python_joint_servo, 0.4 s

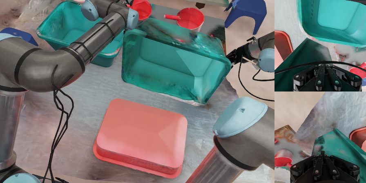R joints 70 -61 72 -101 -60 -92, 739 -298 231, 16 47 -87, -95 32 0, 0. L joints 77 -50 58 -109 -117 68, 784 141 235, 6 -49 -87, 99 12 0, 0. Camera -6 1 956, 55 6 -84, 24 -97 9
right.servo_j([1.225, -1.058, 1.262, -1.764, -1.055, -1.597])
right.gripper.move(0.000)
left.servo_j([1.345, -0.874, 1.013, -1.894, -2.050, 1.182])
left.gripper.move(0.000)

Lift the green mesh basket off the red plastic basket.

right.servo_j([1.235, -1.013, 1.215, -1.762, -1.048, -1.593])
left.servo_j([1.345, -0.827, 0.952, -1.881, -2.060, 1.188])
